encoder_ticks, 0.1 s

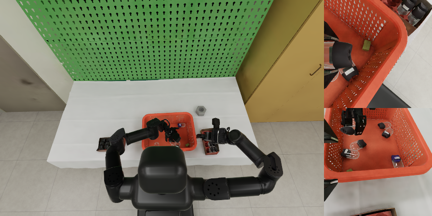R joints -96 -86 113 -113 -138 44 -21, 380 -274 218, 26 50 -83, -2 -85 -52, 54. L joints -61 21 -85 -89 -4 13 -62, 407 -97 127, -10 -44 -89, -67 69 -27, 41. Camera -89 -21 1403, 53 3 -85, 1 -100 -2
953,1072,3336,763,478,2546,1814,54,1357,2286,1079,1034,2001,2196,1346,41

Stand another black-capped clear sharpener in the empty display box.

968,1037,3344,707,488,2480,1876,55,1390,2283,1122,1004,2040,2273,1387,0
